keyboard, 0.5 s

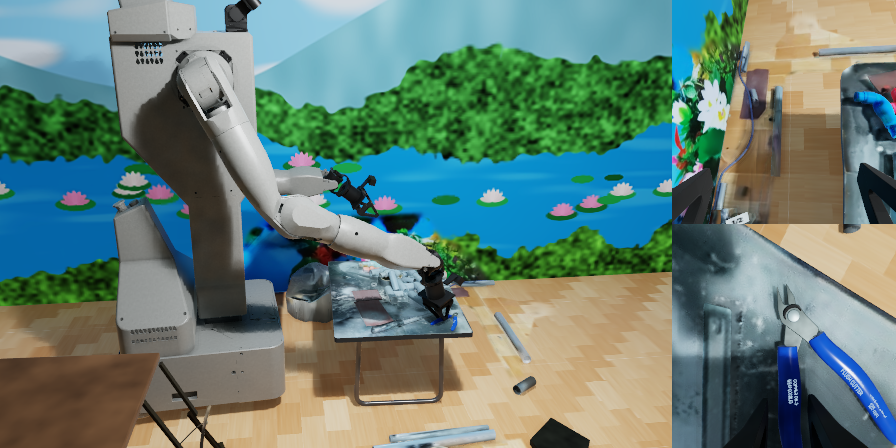R 332 918 1671, 28 94 18, 56 -1 -83, 25. L 144 744 2199, 75 62 21, 15 15 -98, 89. Base. Camera 936, 0 34 94, 100 0 0

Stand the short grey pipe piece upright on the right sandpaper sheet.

R> a17 r42 w27 k4 q13 j2 z19
